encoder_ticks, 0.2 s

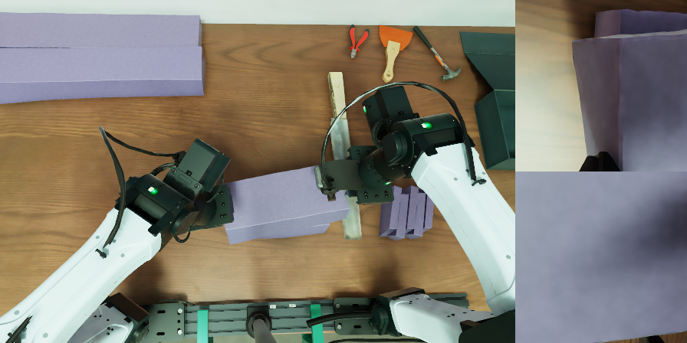R joints 12 84 66 -70 -9 -83, 246 -177 145, 0 12 -99, 100 6 0, 23. L joints -37 73 52 -51 9 -43, 205 77 131, 14 -27 -95, 10 -95 29, 0. Camera 64 30 785, 32 -4 -95, -3 -100 4
2183,3004,2802,1255,1942,1105,23,1629,2877,2640,1464,2145,1559,0

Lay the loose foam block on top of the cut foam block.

2175,2980,2779,1245,1911,1093,22,1628,2888,2673,1480,2140,1559,0
